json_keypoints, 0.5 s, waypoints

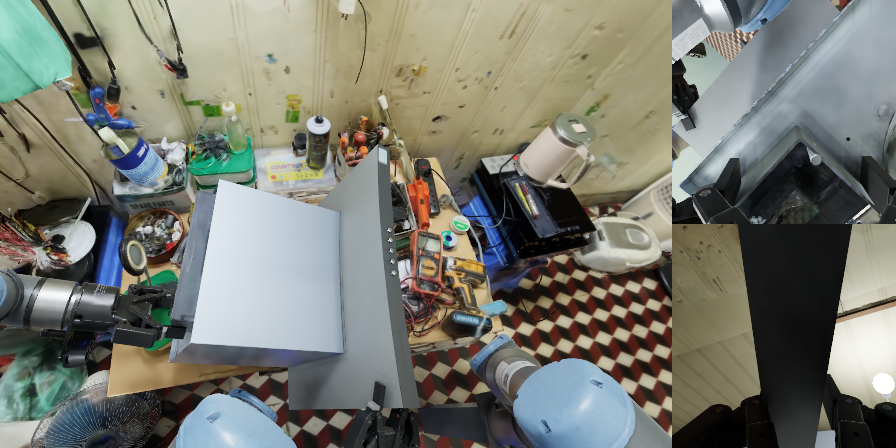R 126 16 372, 88 -28 38, 11 90 42, 38. L 306 349 327, -15 -89 -43, 75 18 -64, 87. Camera 122 165 979, 46 -16 -87, -17 -98 9
{"right": {"points": [20.5, 50.0, 326.7, 123.1, -10.0, 359.9, 129.5, 42.3, 384.0]}, "left": {"points": [324.4, 455.3, 378.4, 346.2, 358.1, 292.5, 265.7, 338.9, 361.0]}}

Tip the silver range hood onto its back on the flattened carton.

{"right": {"points": [20.9, 49.8, 324.6, 124.2, -5.0, 360.4, 129.3, 37.0, 379.8]}, "left": {"points": [326.6, 454.7, 377.1, 349.5, 357.5, 291.6, 269.1, 337.7, 359.7]}}
